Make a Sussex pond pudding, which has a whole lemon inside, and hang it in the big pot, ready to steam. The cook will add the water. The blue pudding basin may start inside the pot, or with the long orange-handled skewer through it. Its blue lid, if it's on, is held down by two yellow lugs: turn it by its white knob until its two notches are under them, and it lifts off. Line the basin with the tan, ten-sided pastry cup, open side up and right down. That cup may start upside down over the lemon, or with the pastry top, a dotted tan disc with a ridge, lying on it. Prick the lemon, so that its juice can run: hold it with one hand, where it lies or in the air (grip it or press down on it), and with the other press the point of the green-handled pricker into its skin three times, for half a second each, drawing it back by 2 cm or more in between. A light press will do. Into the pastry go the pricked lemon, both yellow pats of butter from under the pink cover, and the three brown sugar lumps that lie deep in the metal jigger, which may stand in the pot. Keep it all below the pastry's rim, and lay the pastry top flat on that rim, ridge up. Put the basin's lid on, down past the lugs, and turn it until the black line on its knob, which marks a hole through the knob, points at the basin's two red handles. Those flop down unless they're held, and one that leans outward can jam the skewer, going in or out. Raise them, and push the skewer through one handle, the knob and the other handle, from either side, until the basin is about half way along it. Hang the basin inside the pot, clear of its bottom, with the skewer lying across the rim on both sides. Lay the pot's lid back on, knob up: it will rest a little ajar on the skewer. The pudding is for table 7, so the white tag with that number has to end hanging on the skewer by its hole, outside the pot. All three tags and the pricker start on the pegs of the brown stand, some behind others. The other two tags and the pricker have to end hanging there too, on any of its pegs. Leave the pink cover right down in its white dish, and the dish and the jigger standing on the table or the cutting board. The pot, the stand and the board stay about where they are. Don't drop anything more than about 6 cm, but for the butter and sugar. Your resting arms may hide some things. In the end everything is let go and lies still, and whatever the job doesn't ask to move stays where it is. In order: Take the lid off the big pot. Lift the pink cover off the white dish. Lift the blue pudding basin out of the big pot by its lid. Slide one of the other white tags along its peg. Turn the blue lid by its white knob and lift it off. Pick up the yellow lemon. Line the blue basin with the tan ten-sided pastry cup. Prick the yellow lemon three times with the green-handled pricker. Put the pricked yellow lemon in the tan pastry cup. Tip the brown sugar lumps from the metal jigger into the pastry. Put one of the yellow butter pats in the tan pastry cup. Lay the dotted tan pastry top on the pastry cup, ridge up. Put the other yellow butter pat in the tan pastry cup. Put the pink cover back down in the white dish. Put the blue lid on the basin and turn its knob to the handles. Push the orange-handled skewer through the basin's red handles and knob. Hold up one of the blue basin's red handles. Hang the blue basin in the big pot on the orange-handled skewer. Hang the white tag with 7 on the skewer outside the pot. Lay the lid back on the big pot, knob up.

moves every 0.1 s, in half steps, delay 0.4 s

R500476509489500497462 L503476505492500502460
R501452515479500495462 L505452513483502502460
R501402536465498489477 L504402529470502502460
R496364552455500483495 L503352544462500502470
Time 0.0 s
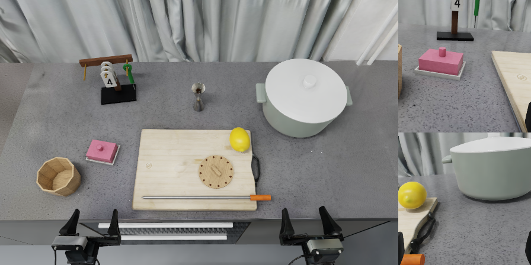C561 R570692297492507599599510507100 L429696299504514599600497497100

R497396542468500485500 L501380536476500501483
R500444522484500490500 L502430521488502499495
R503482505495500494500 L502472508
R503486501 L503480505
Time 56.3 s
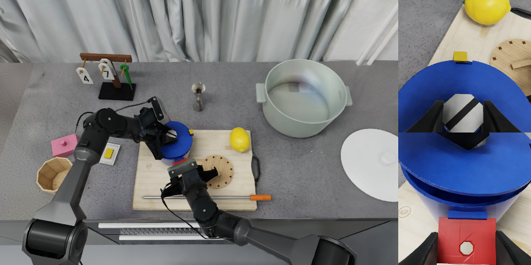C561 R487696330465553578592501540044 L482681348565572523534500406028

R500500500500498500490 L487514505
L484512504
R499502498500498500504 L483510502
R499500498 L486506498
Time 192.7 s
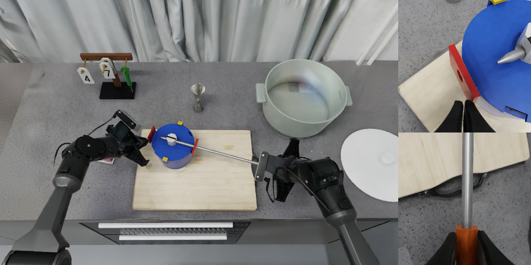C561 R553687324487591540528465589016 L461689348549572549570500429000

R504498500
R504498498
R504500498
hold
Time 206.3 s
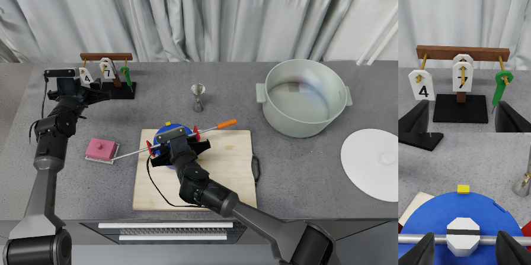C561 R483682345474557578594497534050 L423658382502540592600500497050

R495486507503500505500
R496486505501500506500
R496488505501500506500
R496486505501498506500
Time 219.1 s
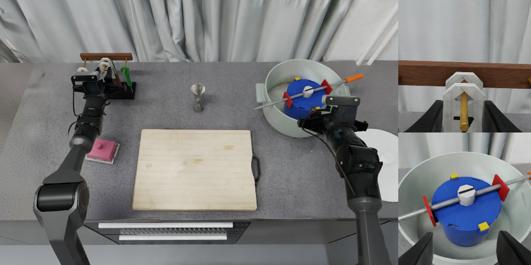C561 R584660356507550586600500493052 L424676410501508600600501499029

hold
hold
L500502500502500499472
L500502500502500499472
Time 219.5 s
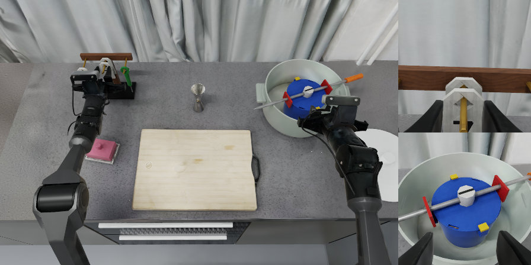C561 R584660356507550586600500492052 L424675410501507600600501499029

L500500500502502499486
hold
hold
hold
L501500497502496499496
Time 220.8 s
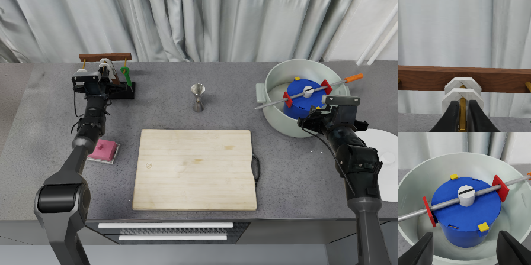C561 R584660356507550586600500492052 L424675409497506600600501503006

L513504486498492501496
L512504489
L512502494
L511502494
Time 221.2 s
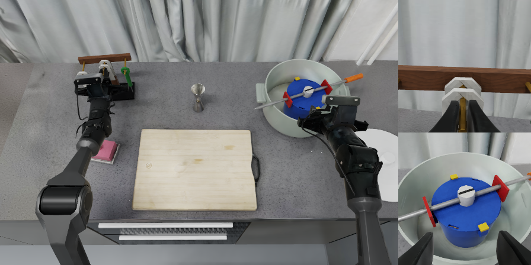C561 R584660356507550586600500492052 L424675407490506599600501510006

L512502496
L512502496
L512502496
L510502497
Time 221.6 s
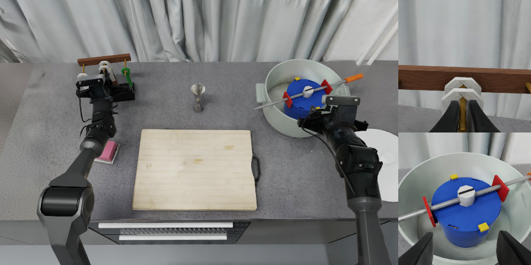C561 R584660356507550586600500492052 L424675406487506599599500513006

L508502498
L509502500
L507502501
L505502502
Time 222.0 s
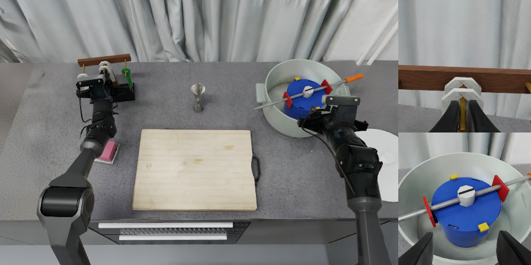C561 R584660356507550586600500492052 L425675406487506599599500513006

L504502500
L504502500
L504502500
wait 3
L503502501500500500540
L501502502500500500540
L498500501500500500535
L484502499499498498515
L482502500
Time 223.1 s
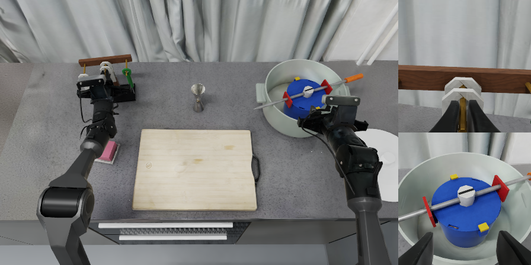C561 R584660356507550586600500492052 L426675405488506599599500512010

L484502499
L487502500
L491500500
L498508488
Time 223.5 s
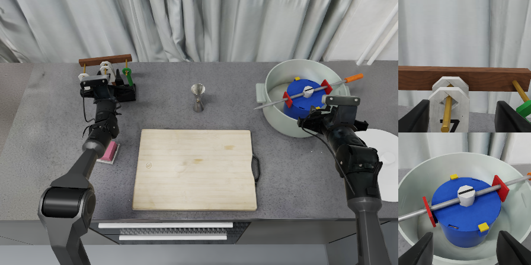C561 R584660356507550586600500492052 L428675405490506599599501510050

L502516474
L507528469
L508532469
L510538477
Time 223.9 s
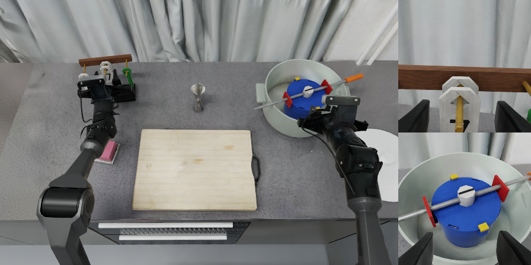C561 R584660356507550586600500492052 L426676405488507599599500512050

L511542483
L510536488
L510532493
L511526499
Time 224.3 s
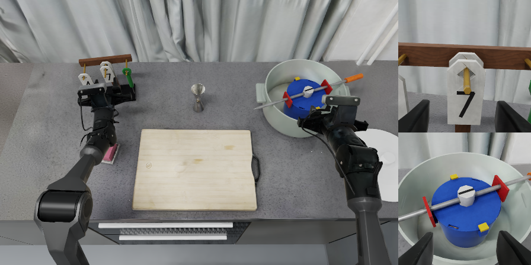C561 R584660356507550586600500492052 L425682399488509599599500512050

L510522502
L508518503
L508516503
L508516503
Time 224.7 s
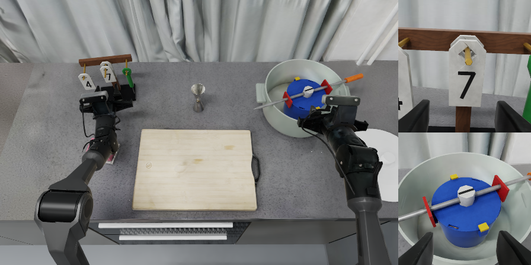C561 R584660356507550586600500492052 L426685397488506599599500512050

L508516503
L506514503
L504510503
L503504501
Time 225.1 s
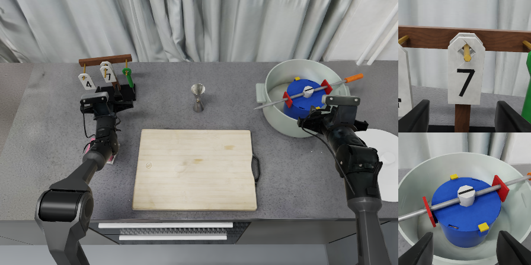C561 R584660356507550586600500492052 L426685397488506599599500512050

hold
hold
hold
hold
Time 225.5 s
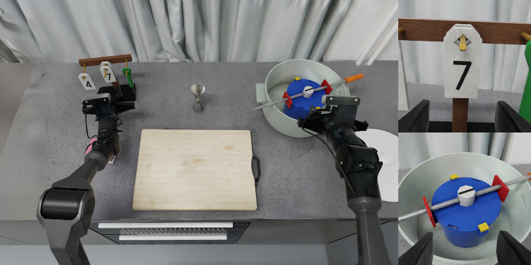C561 R584660356507550586600500492052 L427687398488507599599500512050

L495504516
L491506534
L490504546
L487500548
L486496543
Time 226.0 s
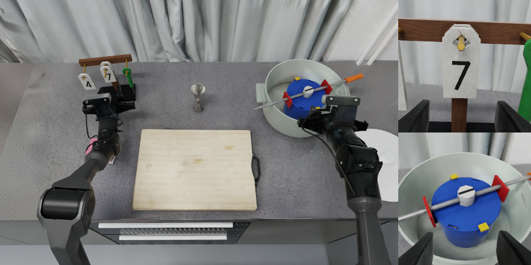C561 R584660356507550586600500492052 L427687398488507599599500512050

L486492541
L489488535
L489486531
L492486520
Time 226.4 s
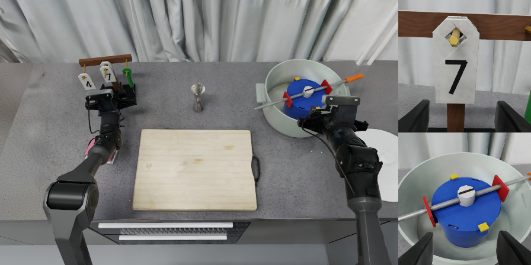C561 R584660356507550586600500492052 L427690404489507599599501511050

L491486509
L491484505
L490482503
L490482503
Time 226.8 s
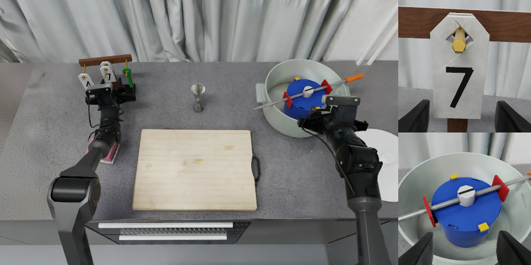C561 R584660356507550586600500492052 L426691410489507599599500511050

L490482503
L494484501
L496488500
L497490499
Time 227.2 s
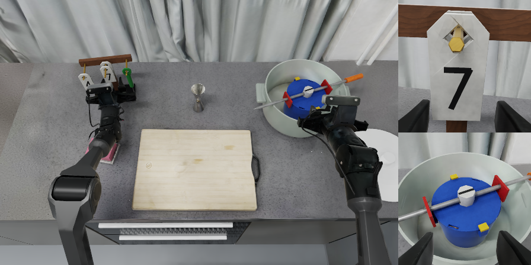C561 R584660356507550586600500492052 L426691410489508599599500511050

L497490499
L499492498
L502492499
L502494499
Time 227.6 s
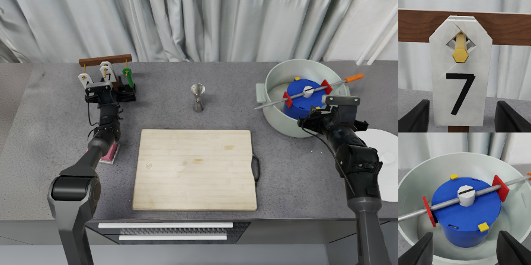C561 R584660356507550586600500492052 L425690411489508599599501511050

L502496499
hold
hold
hold
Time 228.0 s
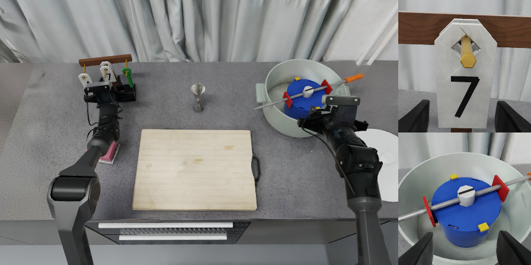C561 R584660356507550586600500493052 L425690411488507599599500512050

hold
R522514491497506499511 L500500500500500500482
R543526480494514501511 L502500499500500500482
R585550460488526504505 L500500500500500500490
R618564445487536505500
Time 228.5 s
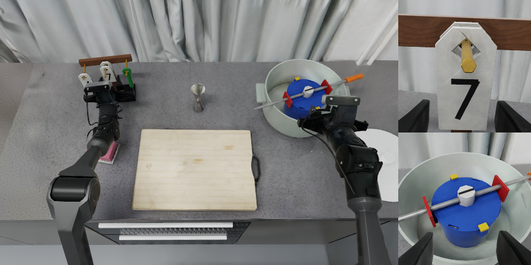C561 R584660356507550586600500493052 L425689411488507599599500512050

R638576435485540506500 L500498496
R641580433483542507500 L501494493
R640578431484542508500 L504496482500500500506
R638578432486542507500 L506502472
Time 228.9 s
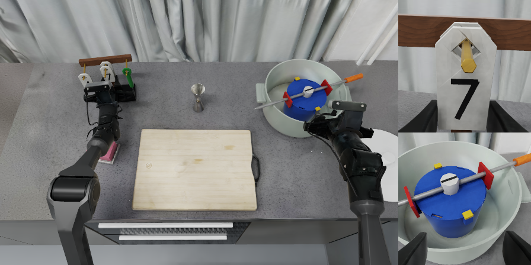C561 R591665352513554583599500484062 L425689411488507599599500512036

R629578437486540507500 L506508468
R622578443484536508500 L505506466
R601568452486530507500 L506506468
R584558458489524506500 L506506472
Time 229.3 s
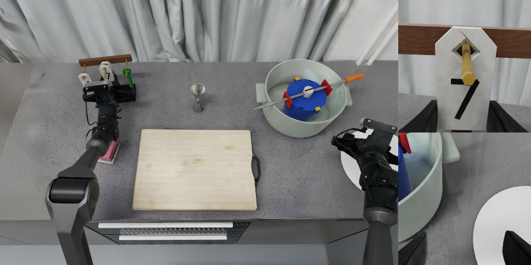C561 R615677340530562572592501461062 L425687409488507599599500512036

R557542470493518504500 L506504472
R538530478492512502500 L507506469
R522520486495506503500 L517504464502504499500
R513514491 L529504460502508499500
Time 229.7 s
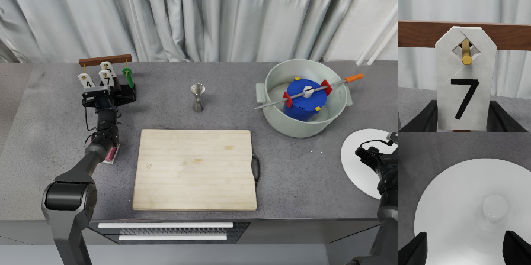C561 R633688331541568560582501443062 L425687404488507599599501512036

R508510494 L565502459506520499500
R504508495 L595498462509532500500
R504506495 L631492465512544498500
R504508495 L651490466512552498500
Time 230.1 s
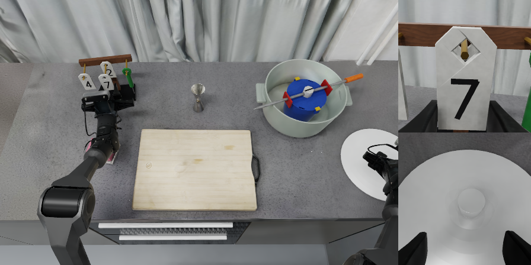C561 R639692328544570556579500439062 L427686398489506599599500511036

R503506496 L665494466512558496500
R501504497 L669498466509560495500
L668506462504562495500
L667516460500562496500
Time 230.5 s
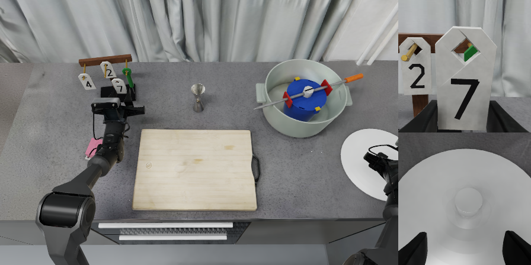C561 R640692328544571555579500438062 L445682392510499600600499490036

L666524459495562496500
L665534457494562497500
L661542454489560501500
L657548452488558502500
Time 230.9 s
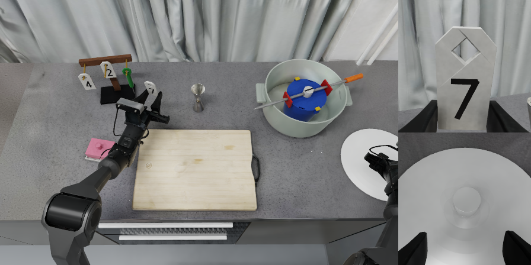C561 R640692328544571555578500438062 L470678387539493592592500461036

L656554453486556507500
L654558453487556509500
L644558465488550511500
L635558473489544513500
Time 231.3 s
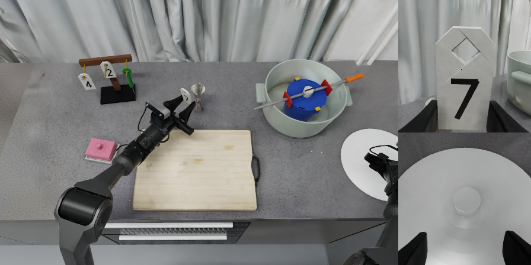C561 R640692328544571555578500438062 L501681377572495569569500427036

L613550488489530510500
L595542500491520509500
L566532515489506506500
L543524527488498502500
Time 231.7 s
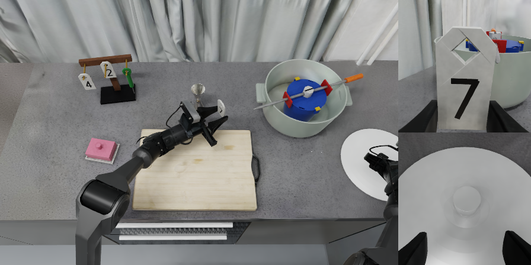C561 R640692328544571555578500438062 L526687369591502541541503409036

L519518528488490499500
L504514529489488497500
L497512529489486497500
L496510527489486497500
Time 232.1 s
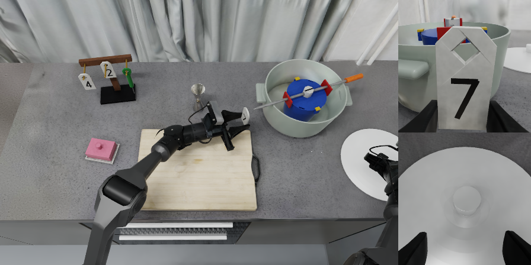C561 R640692328544571555578500438062 L540691366596507527527506404036

L495508525489486497500
L494508528489486497500
L496508522492488497500
L497506515494492497500
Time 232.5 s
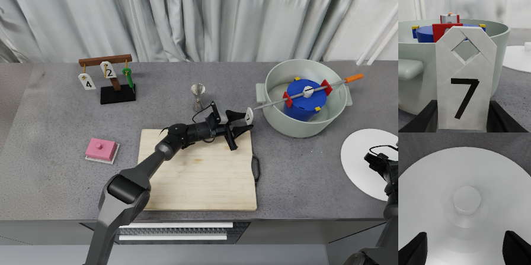C561 R640692328544571555578500438062 L542692366596507526526505404036

L499500507
hold
hold
hold
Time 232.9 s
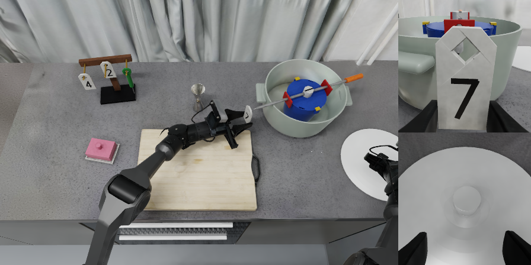C561 R640692328544571555578500438062 L541693370594508532532501405036

hold
R512516514 L503508501499500503500
R525530530 L506514503498500505500
R538542543 L506514503
R546538553504500495500 L504510503
R543528552506500495500 L508504503
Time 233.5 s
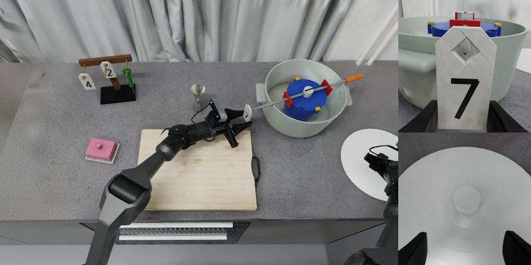C561 R640693328543571555578500438062 L541693370594507533533500405036

R538520548506500495500 L511500503
R529510539505500493500 L513498504
R522502534505500493500 L513500504
R513492525508500494500 L514500506
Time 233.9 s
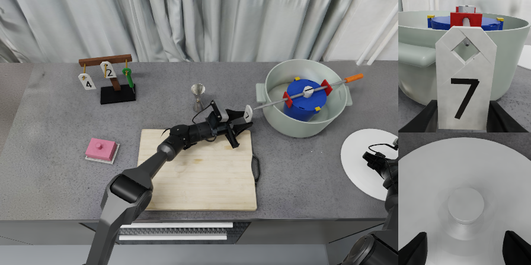C561 R646704334542574553578500438062 L542695371594509533533500406036

R510486519507498492500 L514500506
R507482517505498493500 L514500506
R503482514506498495500 L514498506
R500482513506498495500 L509498504
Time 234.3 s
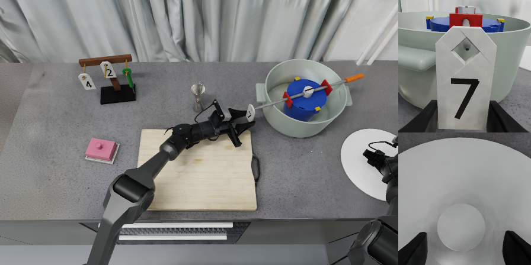C561 R650709337543574552577500436062 L544695371594509532533500405036

R500482513506498495500 L504498503
R500484513506498495500
R499486512506498495500 L499496503
R498484510504498495500 L499496503
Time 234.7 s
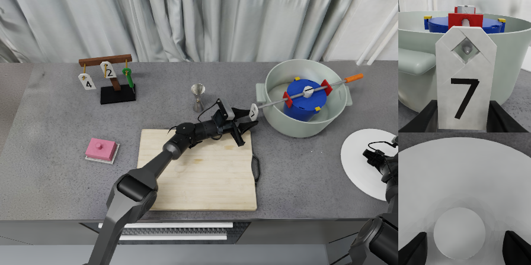C561 R650710338543574552577500437062 L547695372594509532532500405036

R496484509504498495500 L499496503
R496484509504498495500
R497484508503498494500
R497484508504498495500
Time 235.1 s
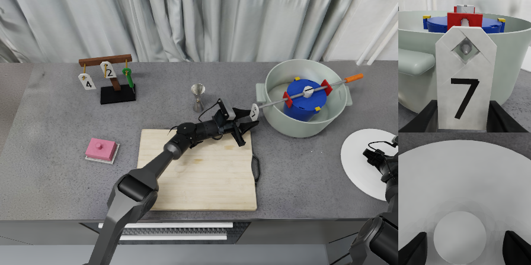C561 R651711339543573553577501436062 L547695372594509532532500405036

R498484505
R497486504
R499488503
R499492503
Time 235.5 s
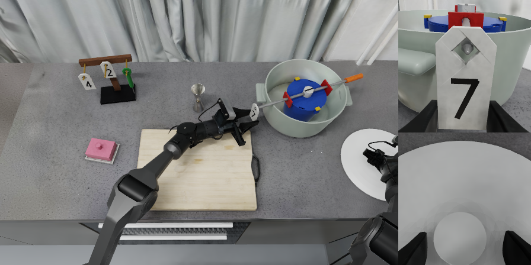C561 R651710339543572553577500437062 L547695372594510532533500405036

R501496502
hold
hold
R500498500500500500461 L509496504
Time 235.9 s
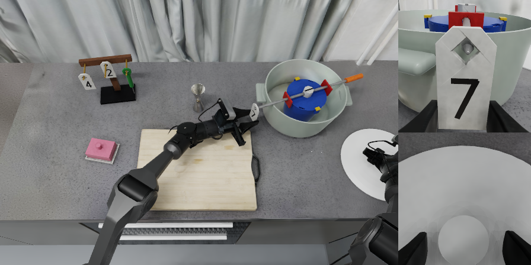C561 R650709339544571555578500437062 L547695372594510533533500405036

R500498500500500500461 L519496506
R500498500500500500475 L524500508
R500500500499500498487 L526500507
R500486500500500500487 L526500507
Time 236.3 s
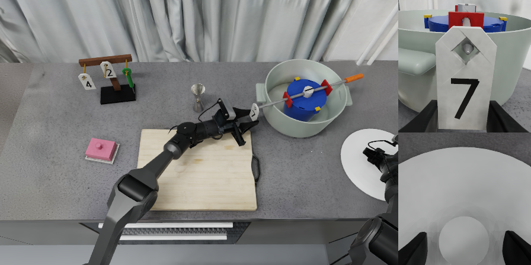C561 R650709339544571555578500437048 L547695372594509533533501405036

R500472500500498500487 L523502506
R498456501 L522502507
R498442505 L519504506
R498420510 L512504505
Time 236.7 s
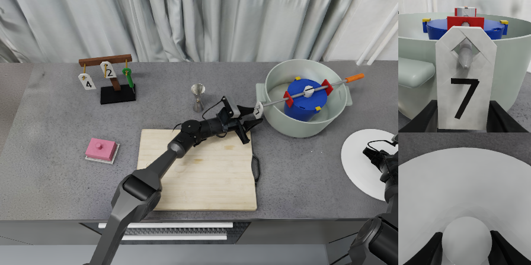C561 R650709340544571555578500437037 L551695374594509532532501405036

R498398514505498493490 L506504503
R495370521507496492490 L502504504
R489354526509494491490 L502504504
R484346526509494491490 L502504504
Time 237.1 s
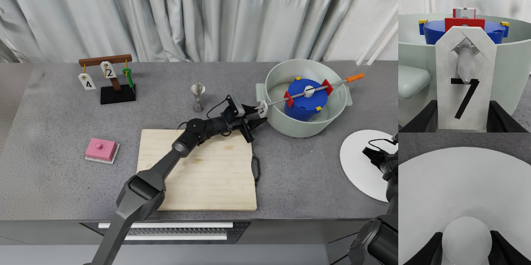C561 R648707339541575553579501438037 L554695374594509532532501405036

R482344525510494493490 L502504504
R475352526508494494490 L500504504
R470358529508492494490 L499502503
R453386540508488494490
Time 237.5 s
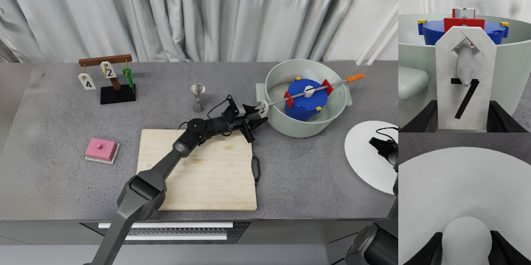C561 R646689342539575554580500441037 L554695374594509532532501405036

R441412551506484495490 L499502503
R426444566506480495490 L499502503
R417462575506478495490
R411468580507476496490
